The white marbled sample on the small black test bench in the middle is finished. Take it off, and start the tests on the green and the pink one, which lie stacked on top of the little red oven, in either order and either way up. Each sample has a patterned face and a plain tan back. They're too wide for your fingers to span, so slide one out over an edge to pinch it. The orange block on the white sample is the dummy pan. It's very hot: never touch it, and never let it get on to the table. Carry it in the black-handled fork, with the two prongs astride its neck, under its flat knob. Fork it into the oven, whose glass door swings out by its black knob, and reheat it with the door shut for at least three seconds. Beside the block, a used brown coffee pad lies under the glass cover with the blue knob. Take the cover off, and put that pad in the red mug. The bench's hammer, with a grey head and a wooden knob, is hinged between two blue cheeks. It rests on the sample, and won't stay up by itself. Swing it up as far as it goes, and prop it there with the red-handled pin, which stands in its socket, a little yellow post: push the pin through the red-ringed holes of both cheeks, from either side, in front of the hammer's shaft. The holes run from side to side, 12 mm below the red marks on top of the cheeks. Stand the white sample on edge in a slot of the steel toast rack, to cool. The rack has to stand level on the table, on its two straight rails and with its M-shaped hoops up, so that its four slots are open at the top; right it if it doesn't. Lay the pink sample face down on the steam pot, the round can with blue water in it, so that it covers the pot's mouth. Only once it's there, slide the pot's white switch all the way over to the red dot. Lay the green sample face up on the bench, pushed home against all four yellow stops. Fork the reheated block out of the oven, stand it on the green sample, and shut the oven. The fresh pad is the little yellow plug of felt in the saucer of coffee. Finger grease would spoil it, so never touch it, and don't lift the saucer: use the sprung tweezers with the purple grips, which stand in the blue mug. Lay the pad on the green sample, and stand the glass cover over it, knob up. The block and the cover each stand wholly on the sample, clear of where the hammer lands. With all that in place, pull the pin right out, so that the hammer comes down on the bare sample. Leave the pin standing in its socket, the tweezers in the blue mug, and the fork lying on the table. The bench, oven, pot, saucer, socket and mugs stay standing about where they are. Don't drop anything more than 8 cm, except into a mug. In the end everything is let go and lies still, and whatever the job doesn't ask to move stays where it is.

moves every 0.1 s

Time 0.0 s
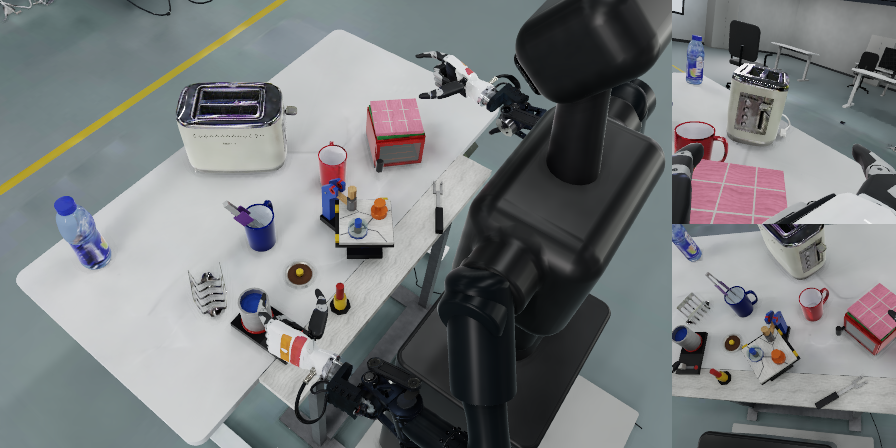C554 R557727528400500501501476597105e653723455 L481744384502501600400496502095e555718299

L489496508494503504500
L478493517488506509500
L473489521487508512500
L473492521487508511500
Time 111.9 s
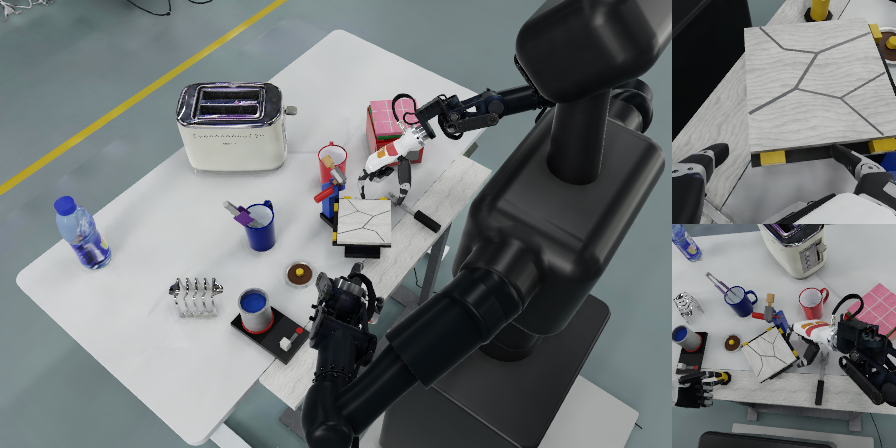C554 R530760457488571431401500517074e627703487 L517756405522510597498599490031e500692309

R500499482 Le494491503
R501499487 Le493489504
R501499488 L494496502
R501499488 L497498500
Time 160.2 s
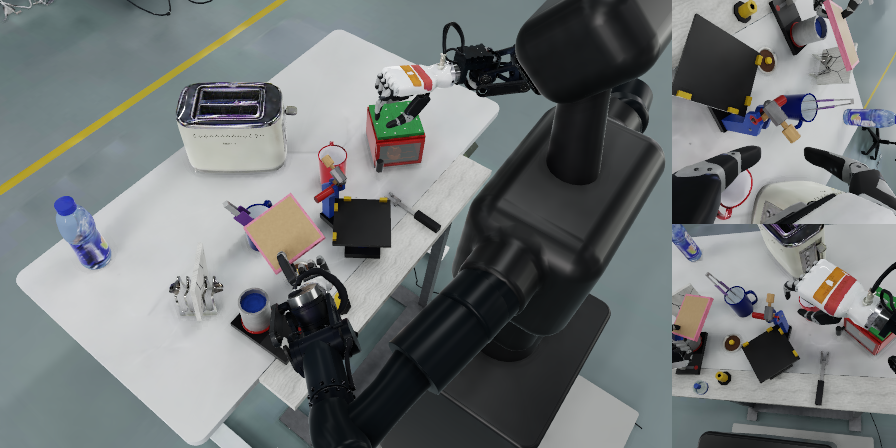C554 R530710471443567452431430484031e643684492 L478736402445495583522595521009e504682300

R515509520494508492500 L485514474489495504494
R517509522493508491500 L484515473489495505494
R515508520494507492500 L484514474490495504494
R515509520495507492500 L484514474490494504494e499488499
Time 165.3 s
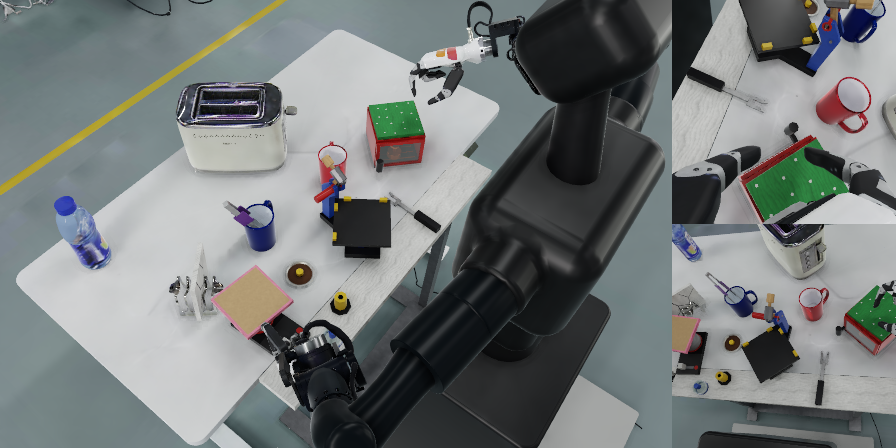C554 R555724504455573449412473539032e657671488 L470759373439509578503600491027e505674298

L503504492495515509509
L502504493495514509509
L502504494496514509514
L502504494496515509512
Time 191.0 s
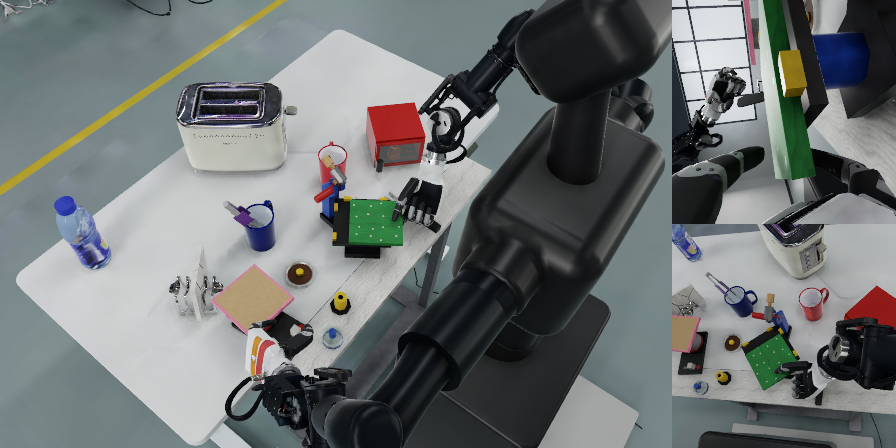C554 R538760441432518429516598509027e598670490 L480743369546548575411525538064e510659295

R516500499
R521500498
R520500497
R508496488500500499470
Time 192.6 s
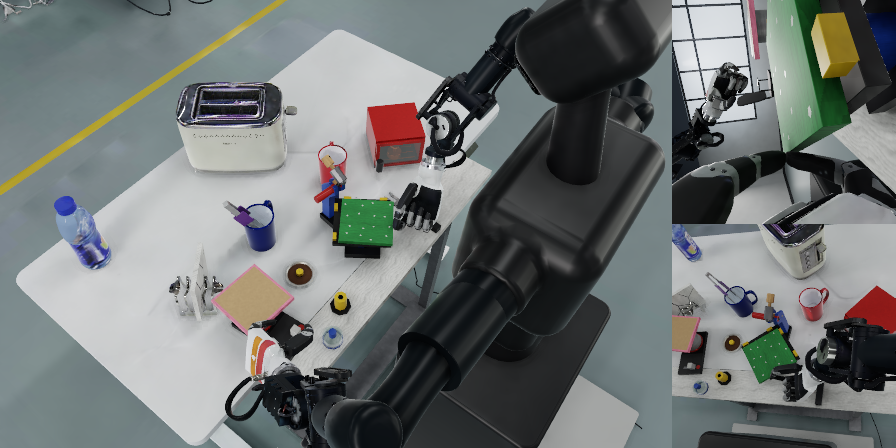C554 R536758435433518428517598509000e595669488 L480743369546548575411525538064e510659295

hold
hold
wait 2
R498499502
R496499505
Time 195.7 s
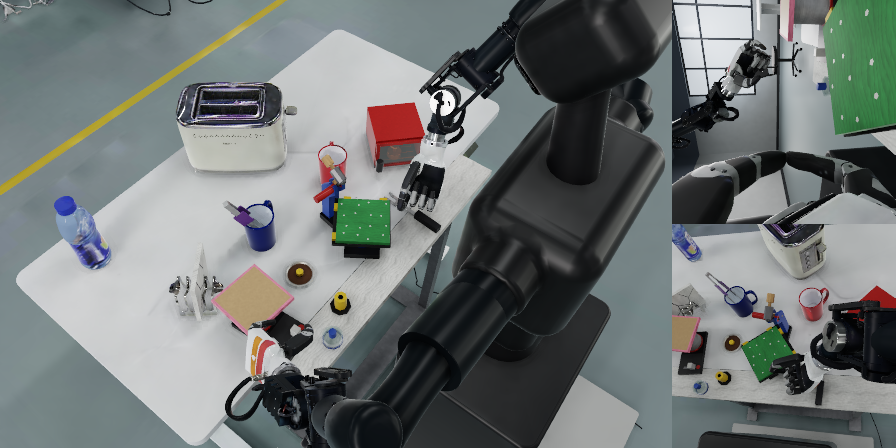C554 R537742438443516419506599515001e600658489 L480743369546548575411525538064e510659295

R490468505506484509508
R493475504506484508507
R494479503505483508507
R496483503505483508511e488485489
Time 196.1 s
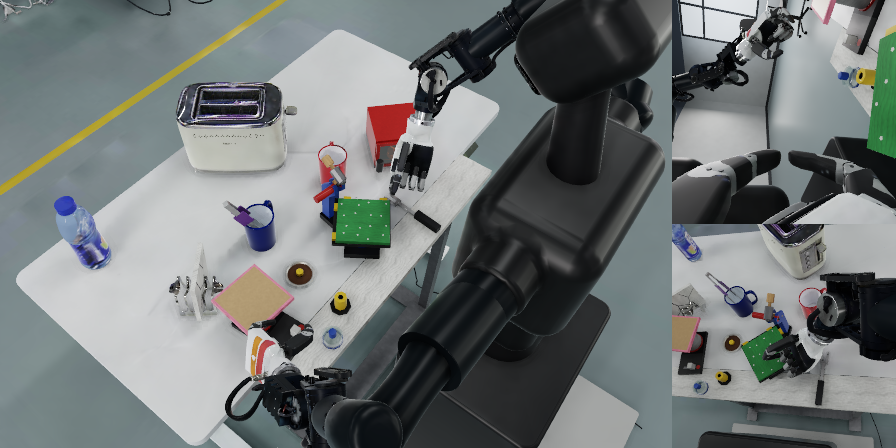C554 R534732440462516409488597522007e598652487 L480743369546548575411525538064e510659295

R497485504506483508510e487483487
R498488506507483507512
R500491506506483507509
R502493505506484507512
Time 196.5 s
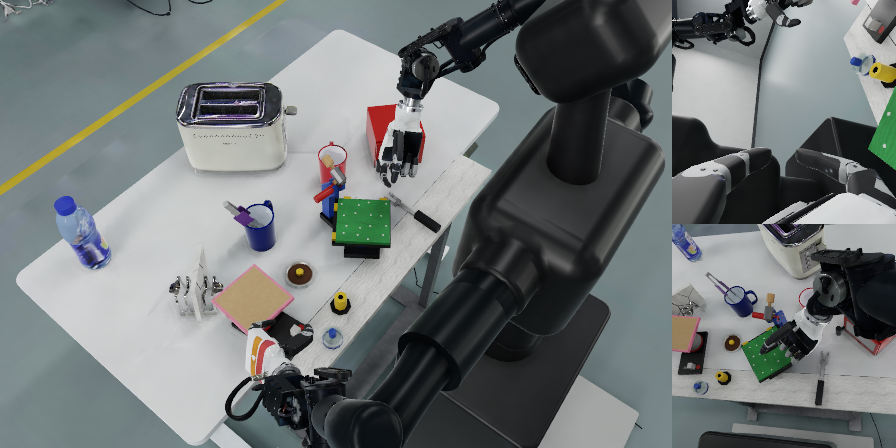C554 R533727442483521404471592525019e594647483 L480743369546548575411525538064e510659295

R502494505506484506510e488489488
R503495506506483506512e486489485
R503498508508483506509
R504500509508483506511
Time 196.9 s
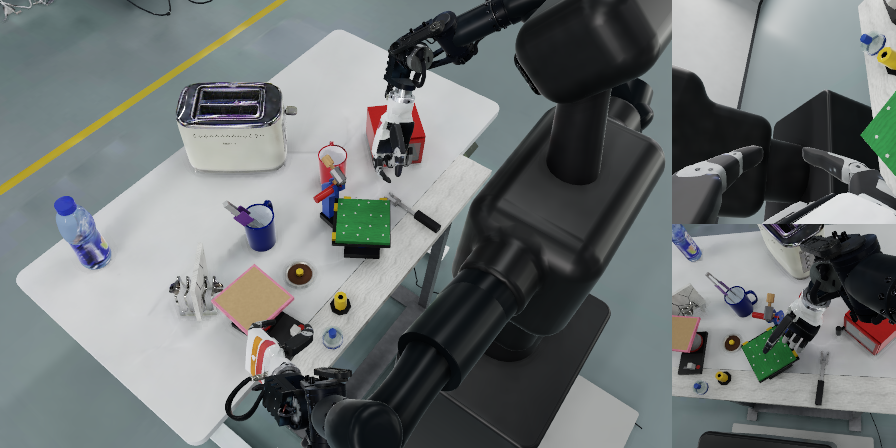C554 R534726445505529404456586524030e590645479 L480743369546548575411525538064e510659295

R505500509507483506509
R505501509507484505512e492495491
R505503510507484505510e492495491
R506505512509483505511
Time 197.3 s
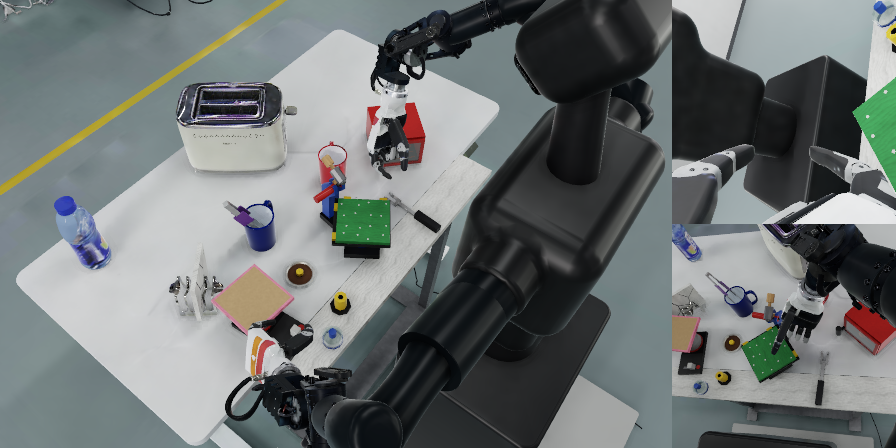C554 R536726450525540412443579520042e588644477 L480743369546548575411525538064e510659295

R506505513508484505509
R505505512508484505510
R505507513508484505508
R505508514508484505509
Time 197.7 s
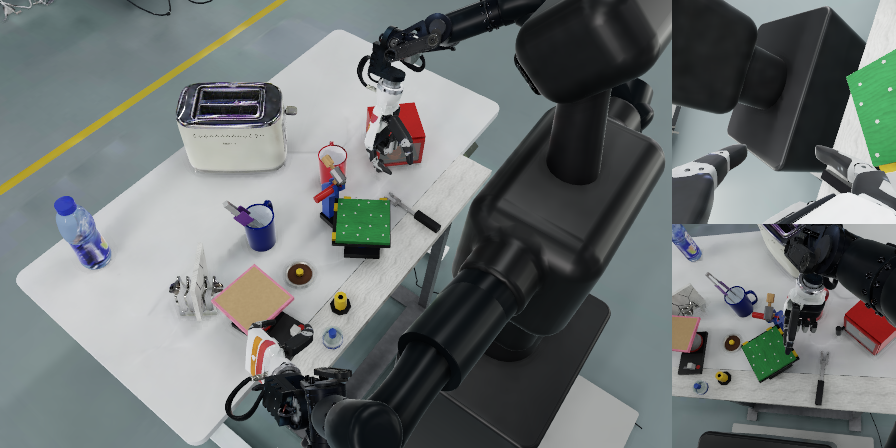C554 R538729456541554427432572515051e588645477 L480743369546548575411525538064e510659295

R505509515509485504507
R504509515509485504506
R504509516509485504505
R504510517510485504500
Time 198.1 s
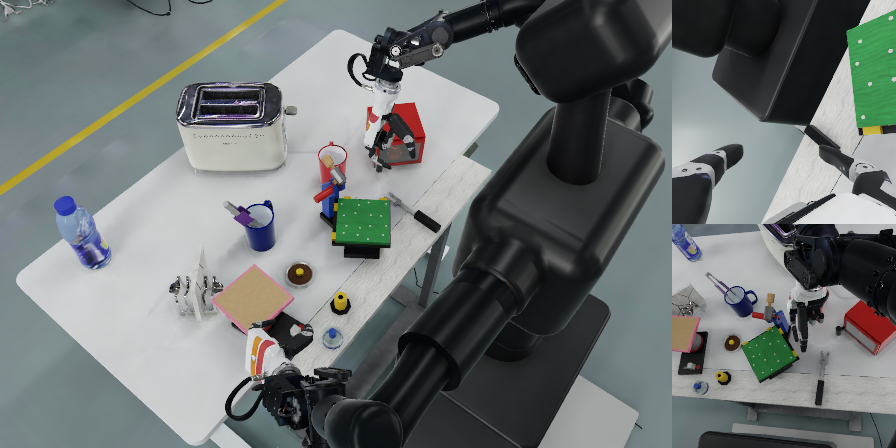C554 R540732463552566446425565508055e589647479 L480743369546548575411525538064e510659295

R503510517510485504500
R502510517510486504500
R501511518511486504500
R501511518512486504500e498493495
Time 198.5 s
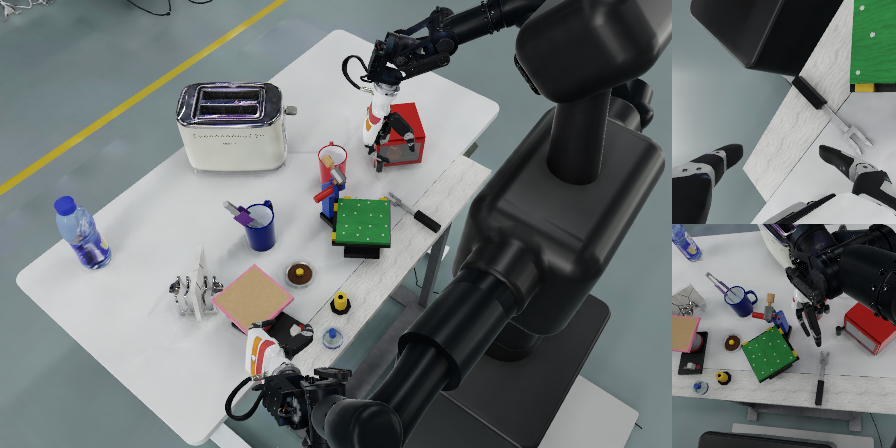C554 R540737471556577470420559502055e589647479 L480743369546548575411525538064e510659295

R501510517512486504500e498492494
R500508519513486504500
R498509518513487504500
R498509518513487504500
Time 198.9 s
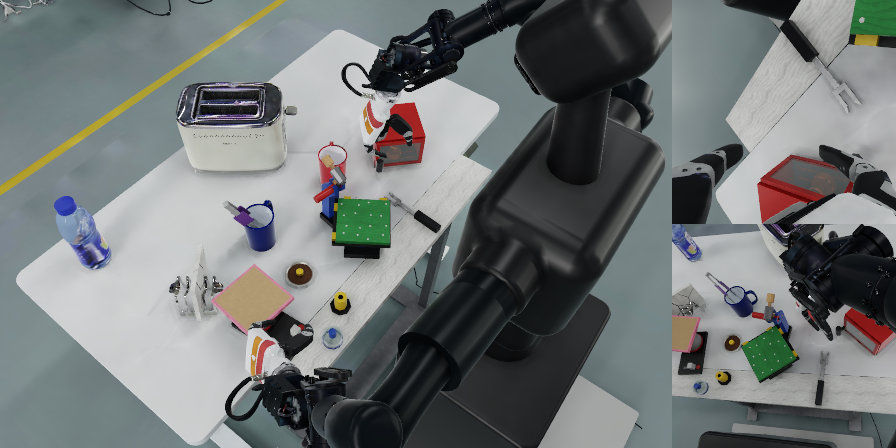C554 R539740480555584496416554496055e589645478 L480743369546548575411525538064e510659295

R498508518514487504500
R497507518514488505500
R496508516514488505500
R497508515515489505500
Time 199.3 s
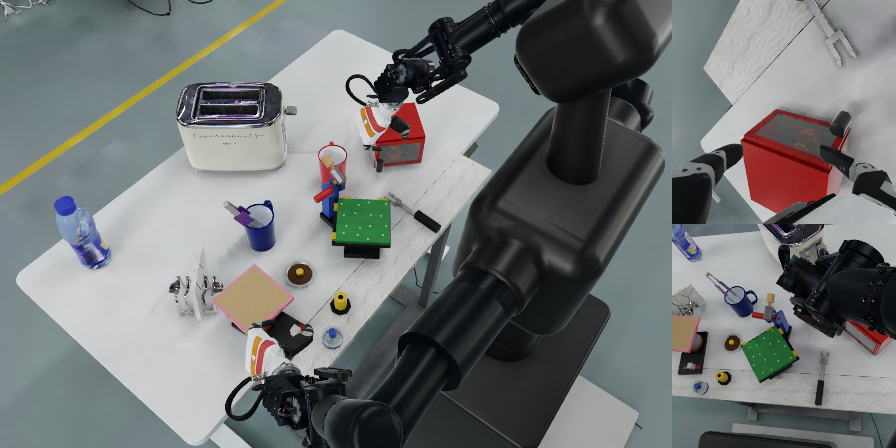C554 R537743487546585523413549492055e588644477 L480743369546548575411525538064e510659295

R497508514515489505500
R497510512515489504500
R498512510515490504500
R499521507514491504500
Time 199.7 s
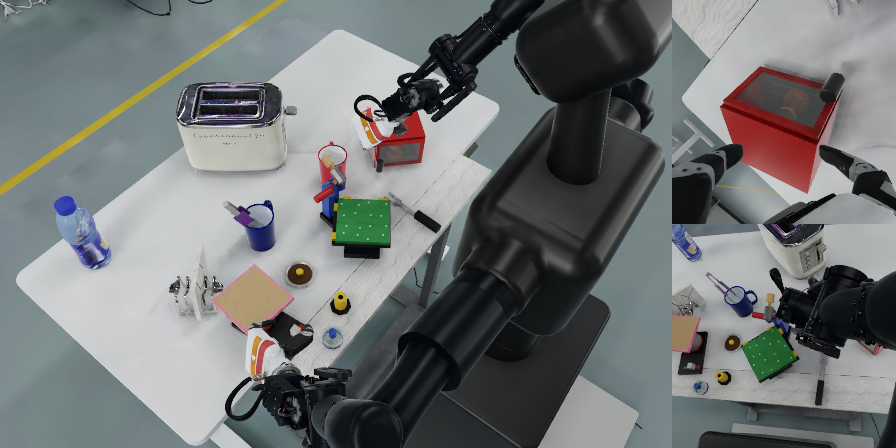C554 R535747493534580549411545489055e586647476 L480743369546548575411525538064e510659295

R499525506512493504500
R501523503509495503500
R502519502505497501500
R502516501
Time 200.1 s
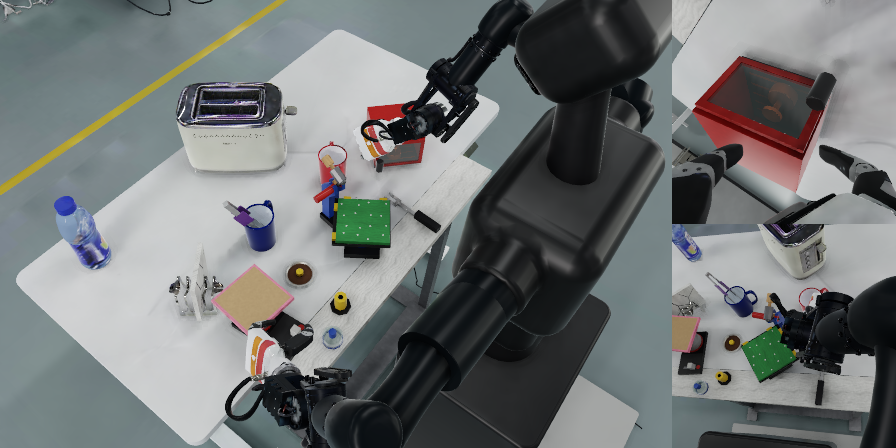C554 R534755495528575559410543489055e582654476 L480743369546548575411525538064e510659295

R501512503
R500510503
R500509502e501511505
R501508501501499501500e502510505
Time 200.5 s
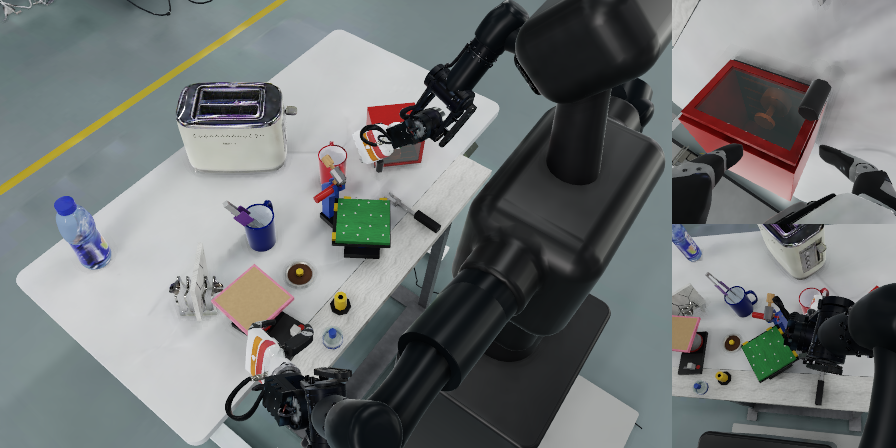C554 R534759496528575560410543488055e581657476 L480743369546548575411525538064e510659295

R502508501
R501508501
R500506501
R501503500
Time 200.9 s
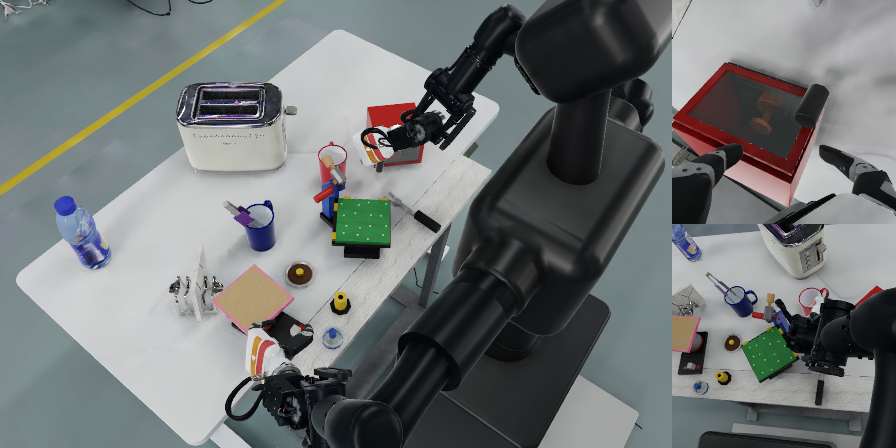C554 R534761497527575560410542489056e582660477 L480743369546548575411525538064e510659295

R501502500
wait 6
Re508508509
Re517516518
R502501499e521521520
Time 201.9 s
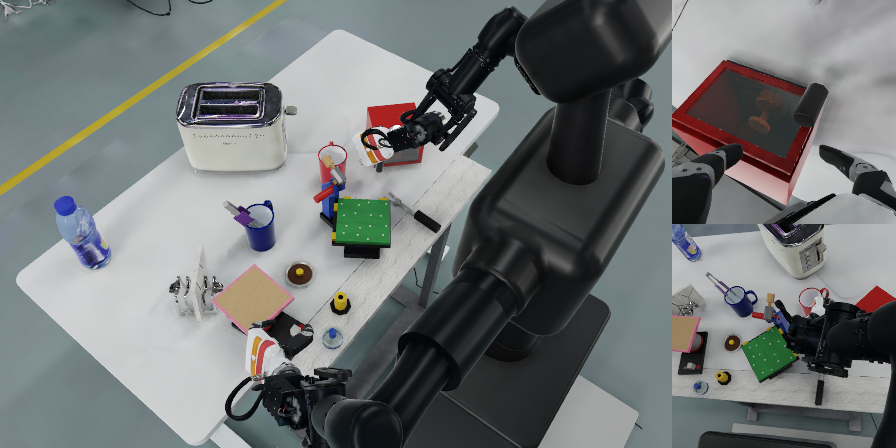C554 R534761497527574561410542488056e585664481 L480743369546548575411525538064e510659295

R502502499e521524518
R502502499e521526515
R502502499e520528512
R502502499e516524508
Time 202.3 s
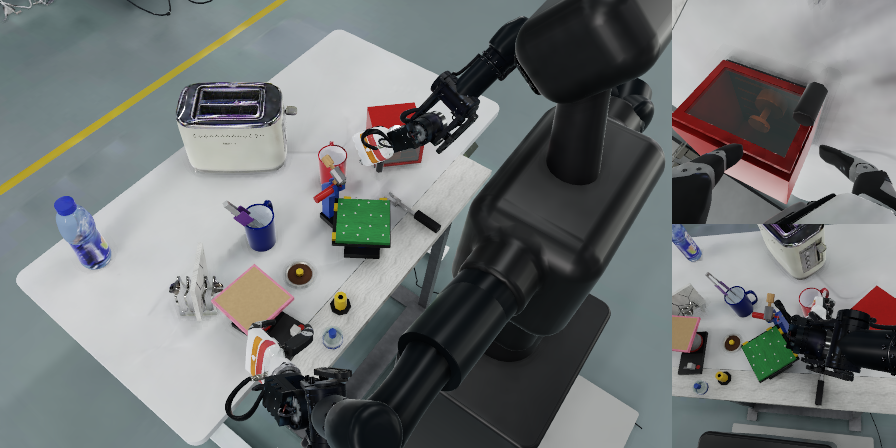C554 R534761497526575561410542488056e593673487 L480743369546548575411525538064e510659295

R502503499
R502502500
hold
hold
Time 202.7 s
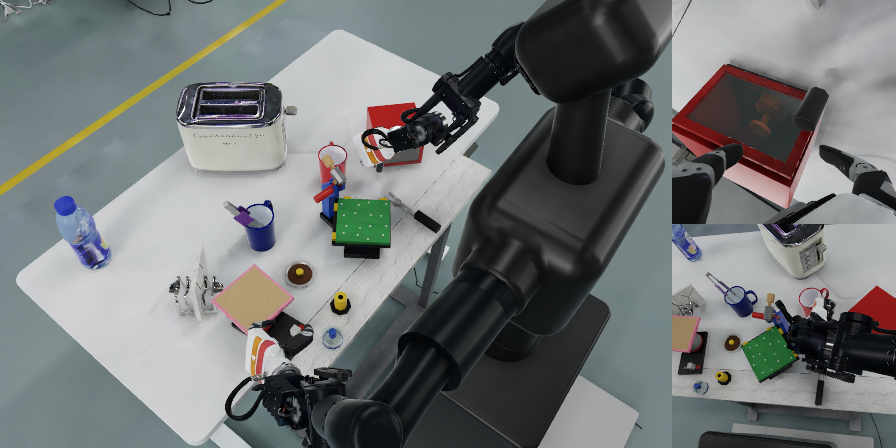C554 R534762497527575560410542488056e595676488 L480743369546548575411525538064e510659295

hold
R501508506
R502518512
R509517510
R514511505500501499500
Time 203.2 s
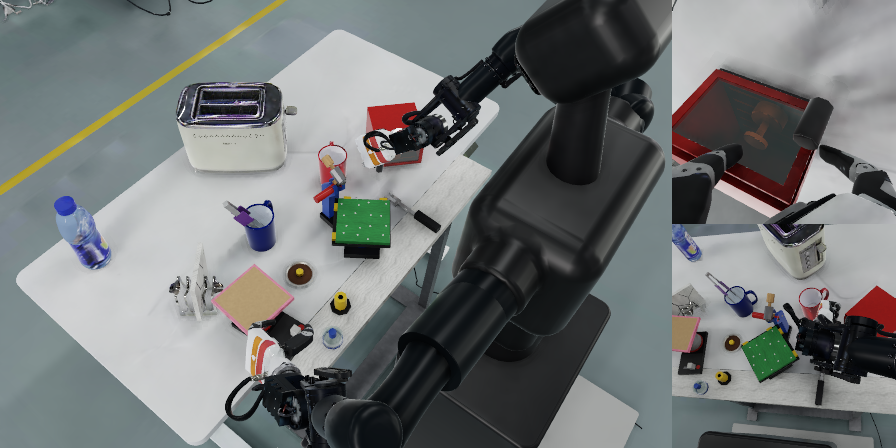C554 R536767500527575560410542488056e596678488 L480743369546548575411525538065e510659295

R513504490500495500500
R512502477500489500500
R515501472500486500500
R517501474500485500500e518502507
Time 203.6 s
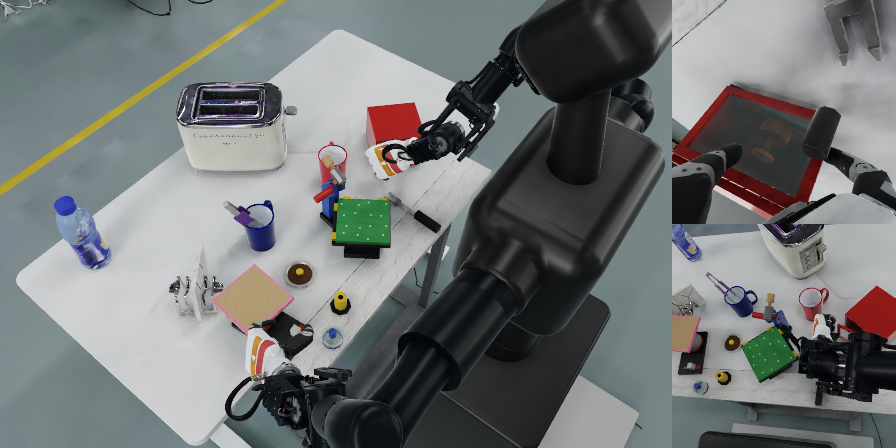C554 R542767492517574565413542474056e600678490 L480743369546548575411525538065e510659295

R519501478500486499500e519502508
R521502481499487499500
R510498483499491499500
R500494483500495499500
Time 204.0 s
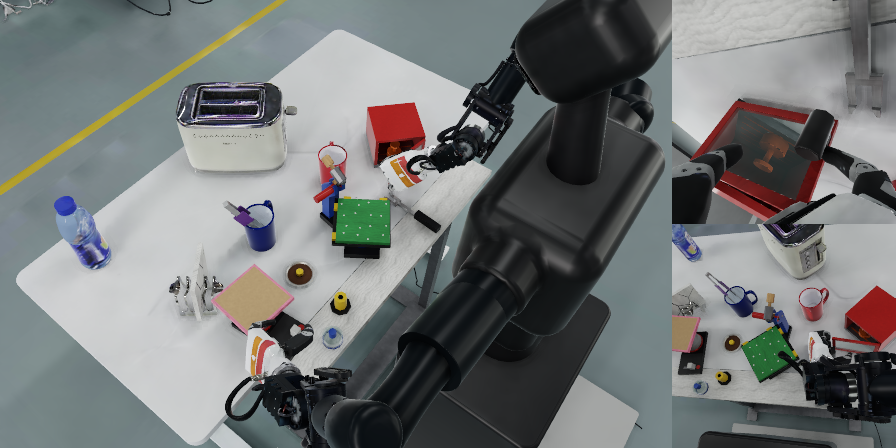C554 R547767484507575566419543461056e605677492 L480743369546548575411525538065e510659295

R487478491500497500500
R481466499
R485474504
R494491502
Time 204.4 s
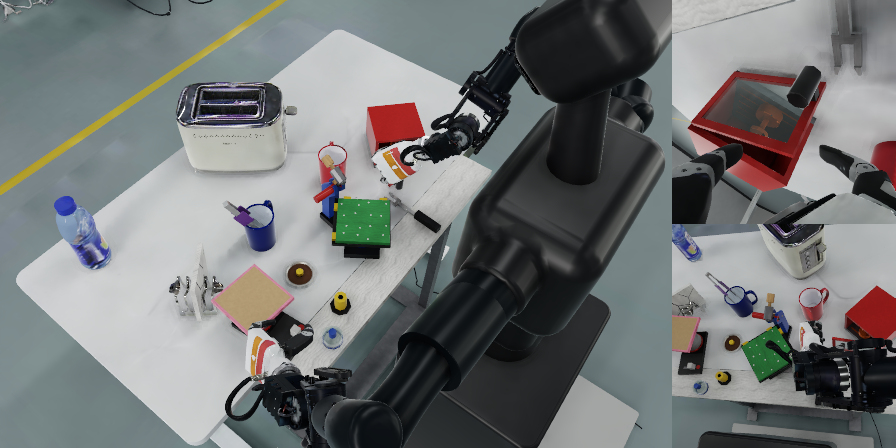C554 R542758483506575566419542459056e604671492 L480743369546548575411525538065e510659295

hold
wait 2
R502490503494505500507
R503481506487509500507
R501479509485510502512
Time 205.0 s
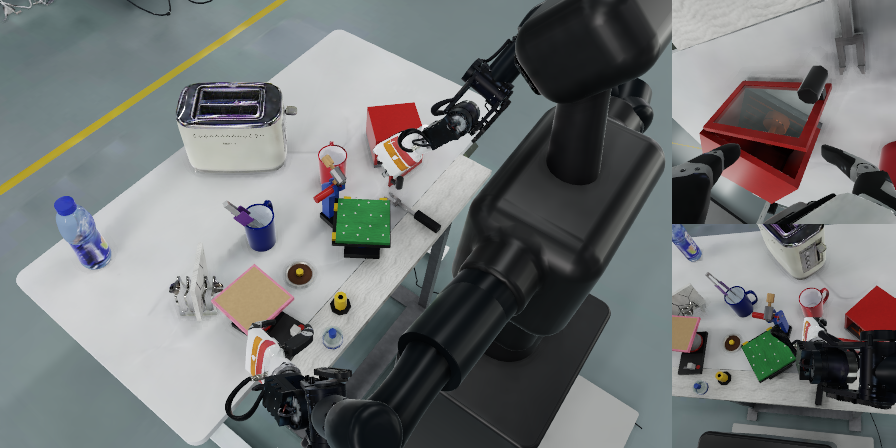C554 R544755484512583555416538461061e608668493 L480743369546548575411525538065e510659295

R502484510485511501510
R502489511485511501513
R501490510485511501510
R503493510485511500511
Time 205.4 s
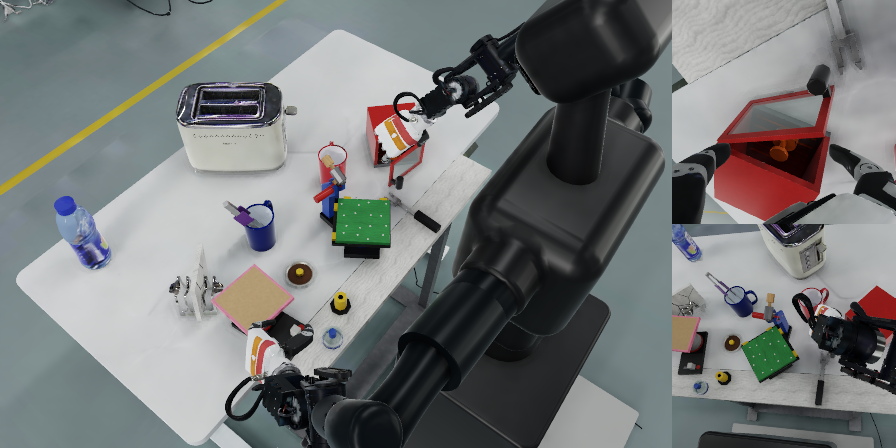C554 R545751487519593532411530467073e616664495 L480743369546548575411525538065e510659295

R502493510486511501509
R503495510485511501507
R504498510485511500500
R504500511485512500500
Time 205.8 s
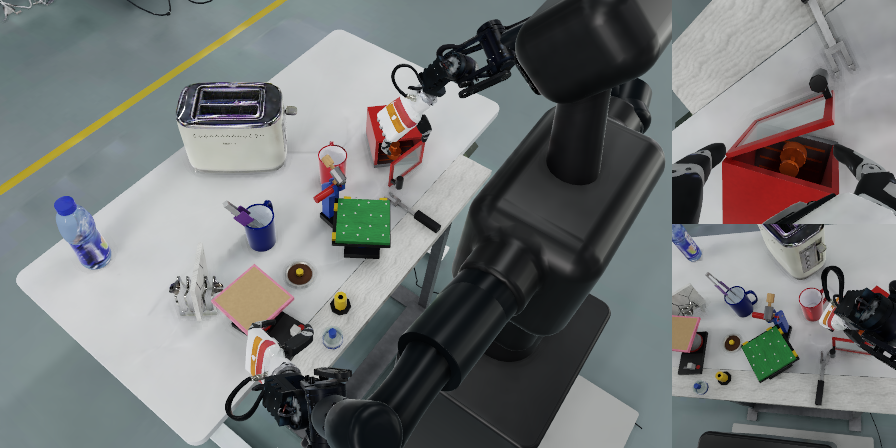C554 R547749490522597507406523475078e621664495 L480743369546548575411525538065e510659295

R504501509485511500500
R504504509485511500500
R504506509485511500500
R504518508488509500500
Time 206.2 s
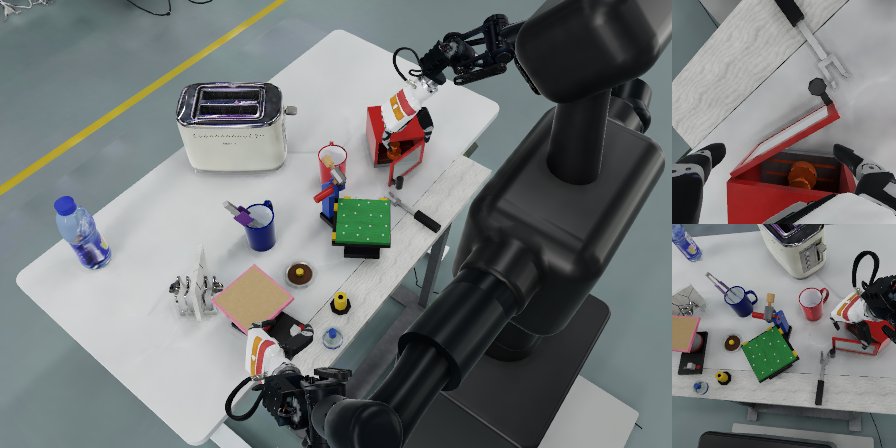C554 R548751493521596483403518486078e623666496 L480743369546548575411525538065e510659295

R503528507491507500500
R512526492494504500500
R520518481
R526509476
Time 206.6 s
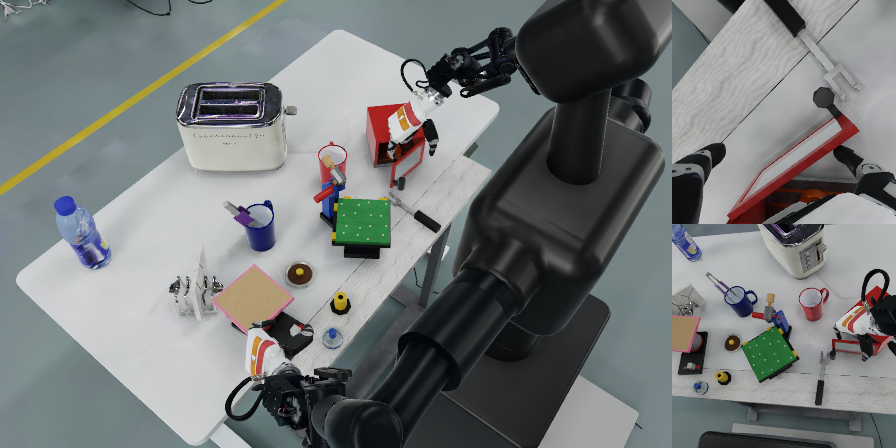C554 R553759489519595475402517489078e626670496 L480743369546548575411525538065e510659295

R529503477
R524501483
R526501488
R531501490
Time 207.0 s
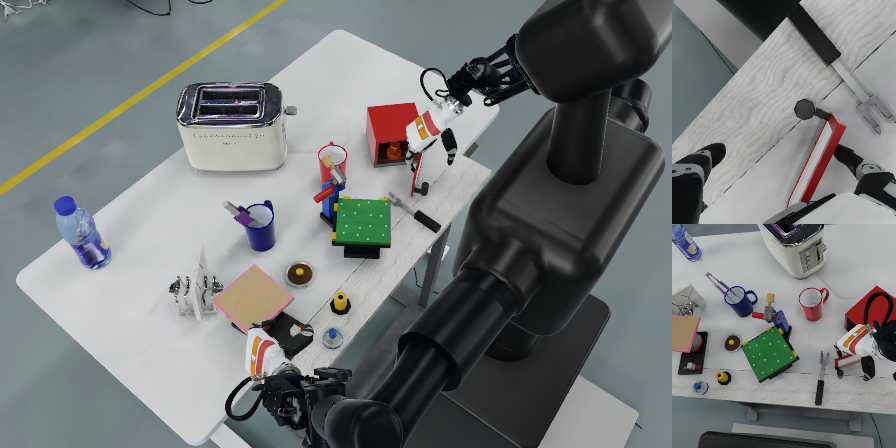C554 R564759483519595475402516489078e635668495 L480743369546548575411525538065e510659295

R528502492
R524501496
R521500499
R519501501
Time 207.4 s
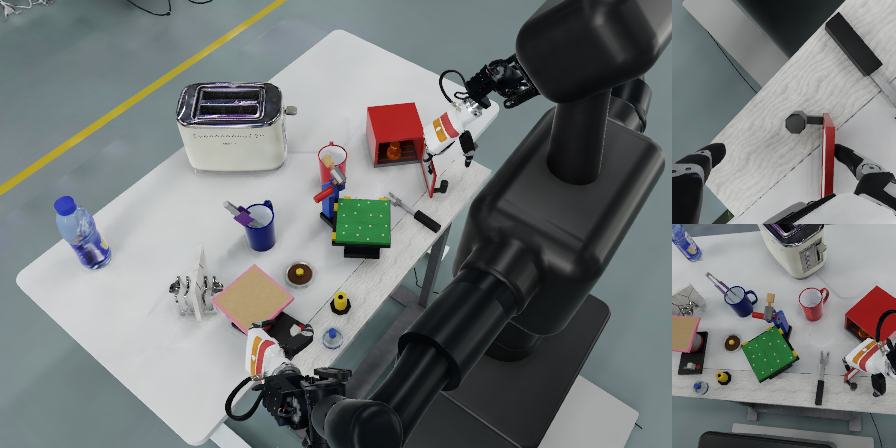C554 R573760482519595475402517489078e643665493 L480743369546548575411525538065e510659295

R515501500
R512501500
R508501499
R507501500
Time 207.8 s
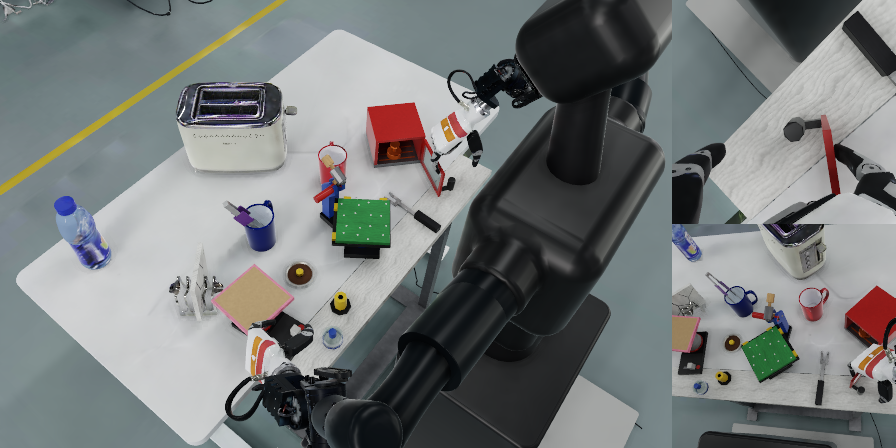C554 R577760482519595475402517489078e646664492 L480743369546548575411525538065e510659295

R507500501
R508500501
R508501501
R508501501
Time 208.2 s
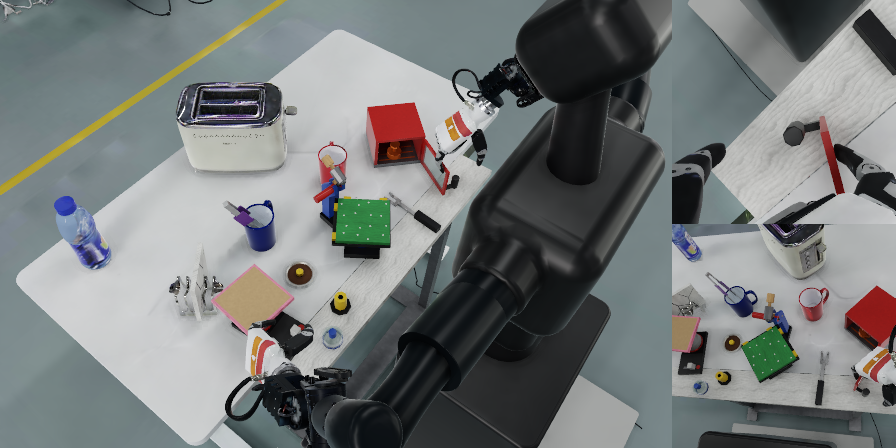C554 R580760483519595475402517489078e648663491 L480743369546548575411525538065e510659295

R505501500
hold
hold
hold
R493490493501497501500
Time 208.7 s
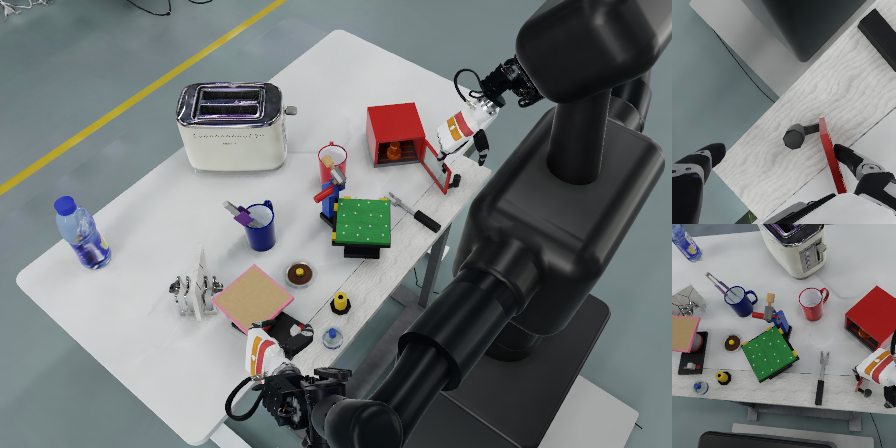C554 R581759482519595475402517489079e648663491 L480743369546548575411525538065e510659295

R486479488501494502500
R481488483502488505485
R482504479503483506485
R483511474502481506470
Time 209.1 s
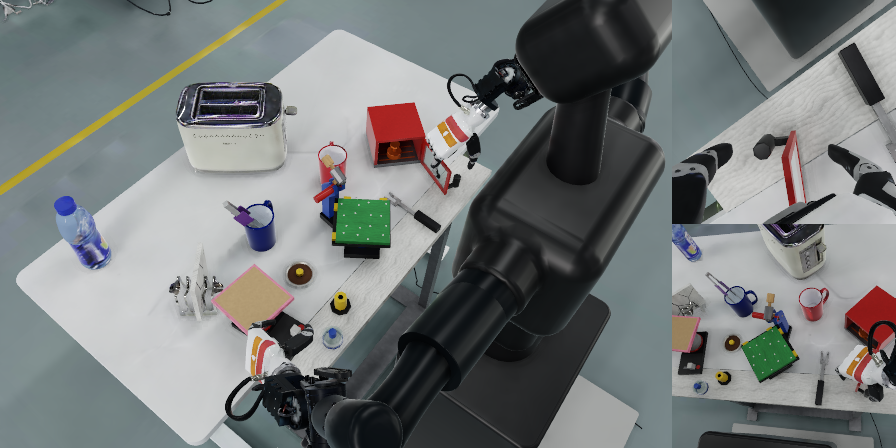C554 R574757475517597482405511470061e645664493 L480743369546548575411525538065e510659295

R484512474502481506477
R485513475502482506487
R485513475502482506494
R485513475502482506500
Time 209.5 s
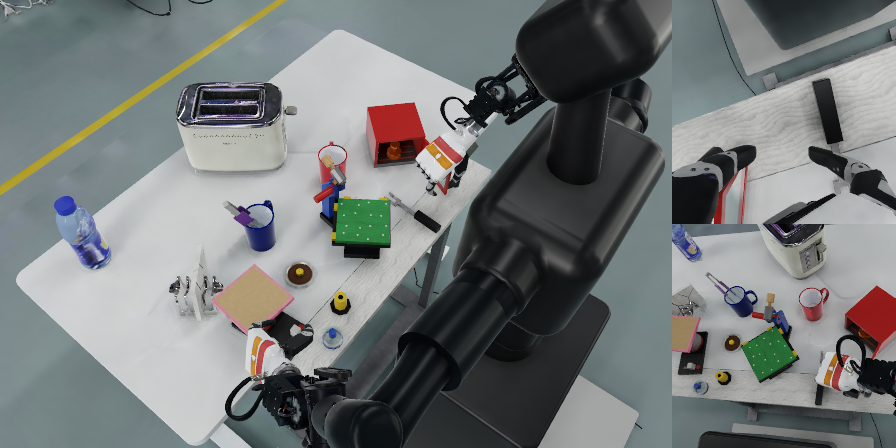C554 R567762465511599490416504446038e636670495 L480743369546548575411525538065e510659295

R485513475502482506500
R487515478501485505500
R490516483501488504500
R493514488501491502500
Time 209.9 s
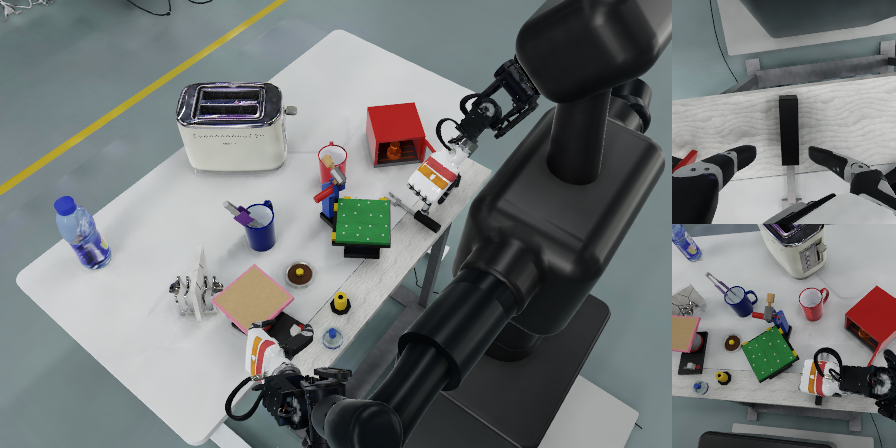C554 R562768457506600494429500430038e628676495 L480743369546548575411525538065e510659295

R497513494500496501500
R499513499
R500512501
R500510500e491501500
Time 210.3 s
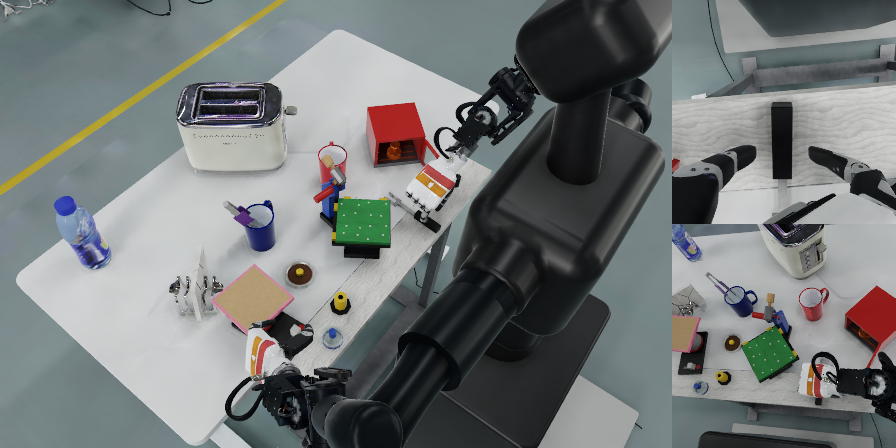C554 R562773456505600494430499428038e626679495 L480743369546548575411525538065e510659295

R500508500e491500500
R498506501
R498506501
R499508501
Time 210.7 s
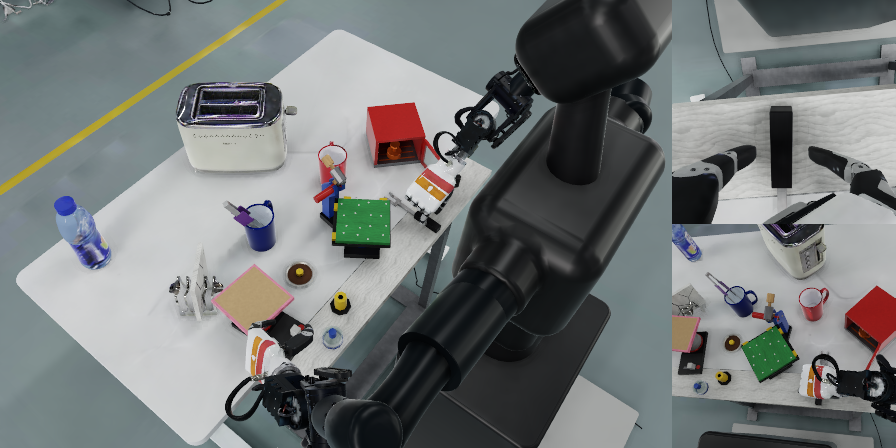C554 R562776456505600494430499428038e623680495 L480743369546548575411525538065e510659295

R500506501
R500502500
Re496497500
Re496497500
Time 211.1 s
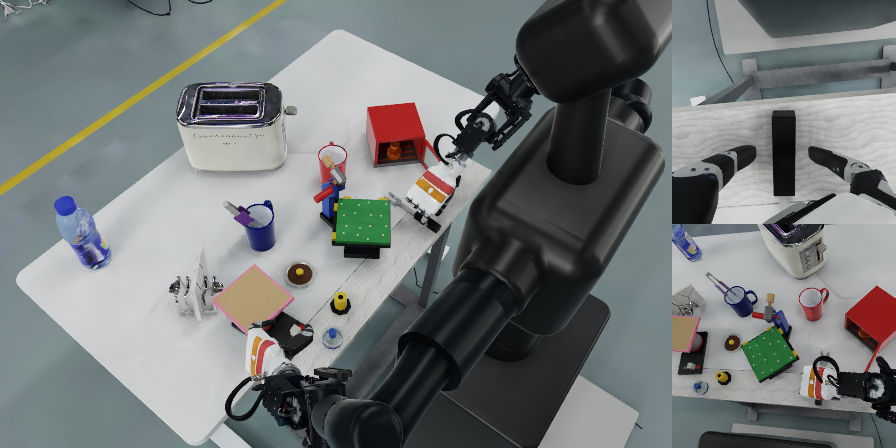C554 R562777456506600494430500428038e622680495 L480743369546548575411525538065e510659295

R498499500
R498499500
R498499500
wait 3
R499503501
R499506501
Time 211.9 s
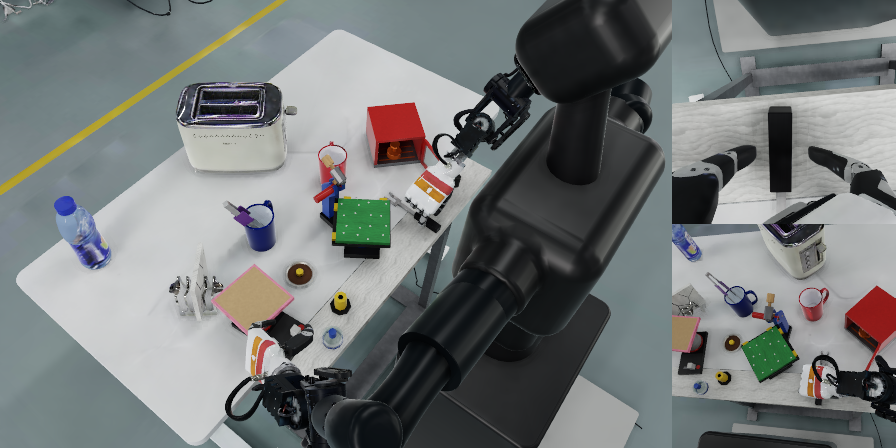C554 R561777456505600494430499428038e622680495 L480743369546548575411525538065e510659295

R501508501
R502509500
R502507500
R502506500e492499499
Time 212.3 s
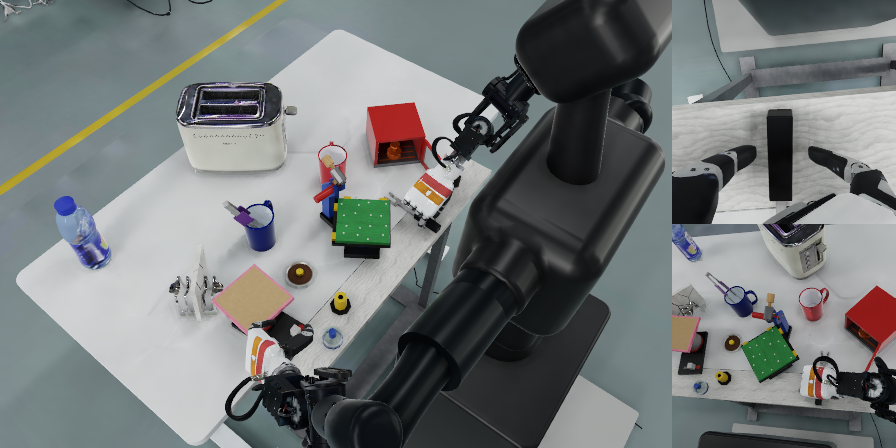C554 R561780456505600494430499428038e621682495 L480743369546548575411525538065e510659295

R501506500e491499499
R500503501501499499464
R500501501501500500464
R500501501500500500488
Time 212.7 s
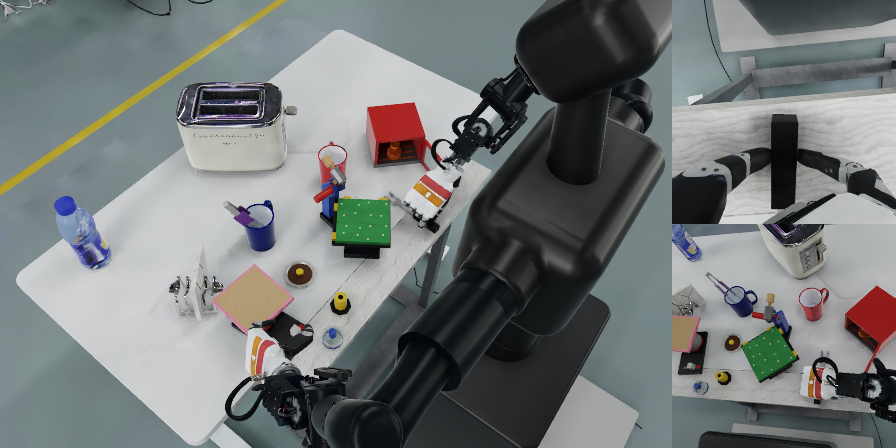C554 R561781456505600495430500428017e618681494 L480743369546548575411525538065e510659295

R501501500500500500488
R501501500500500499488
hold
hold
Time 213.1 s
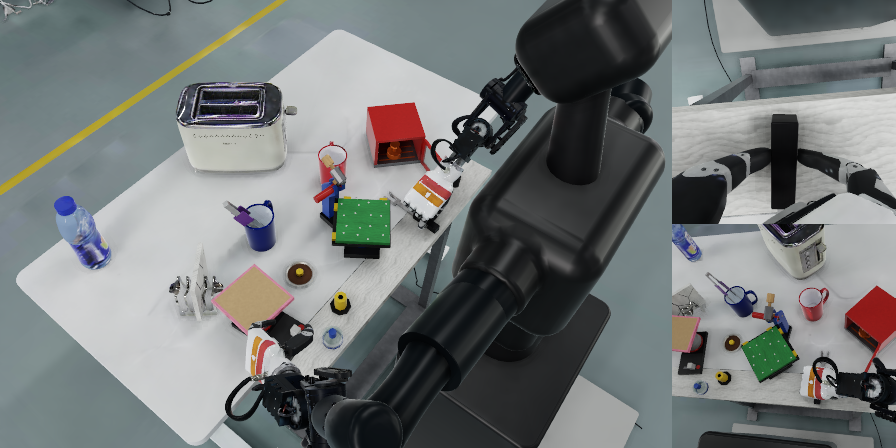C554 R561781456505600494430500428017e619681495 L480743369546548575411525538065e510659295

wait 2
R500485501500501500490
R499470502500503500490
R492475506500511502490
R488488509500517502490
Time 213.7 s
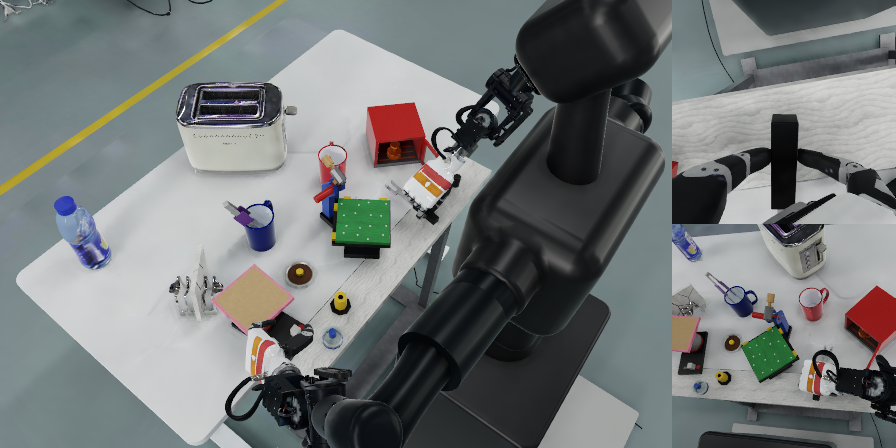C554 R559773457504600494423500436017e622676495 L480743369546548575411525538065e510659295

R489495509499519501490
R490496508499519502490
R490496508499519502490
R490496507498519501490
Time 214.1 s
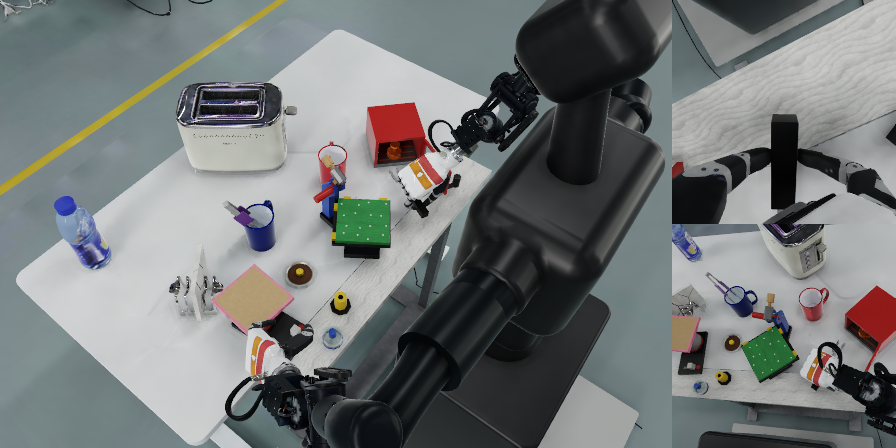C554 R555771461500600492408497461017e624678495 L480743369546548575411525538065e510659295

R490496507499519501490
R491496507499517501490
R494498502499510501490
R497502503500505501490
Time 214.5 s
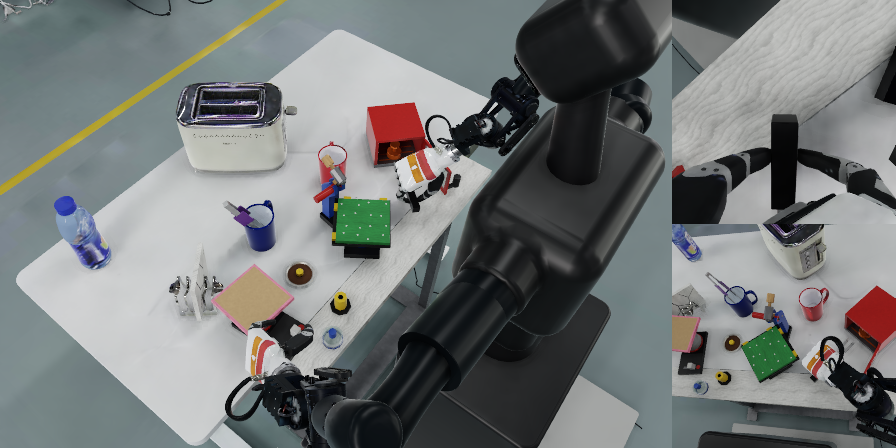C554 R552770464497600491402496480017e624680495 L480743369546548575411525538065e510659295

R498505504
R498505506499503500490
R497504506499503500490
R498504505500503500490
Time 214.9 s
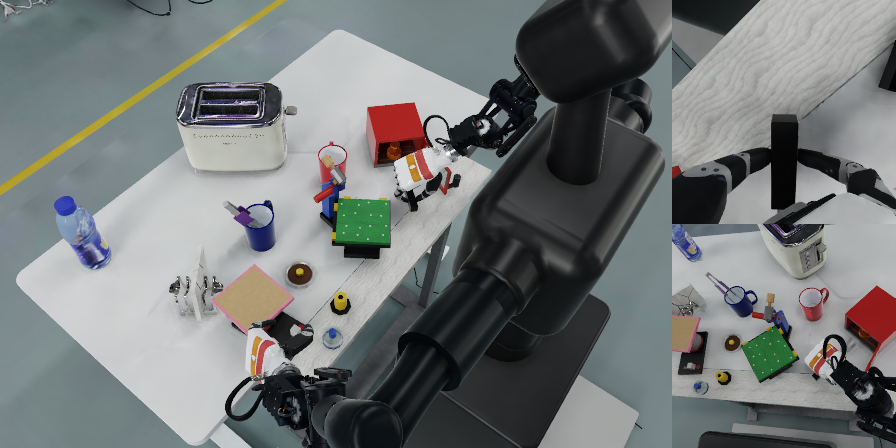C554 R551772466498600491401496484017e624681495 L480743369546548575411525538065e510659295

R498504505
R498503504500502501490
R499501502
hold
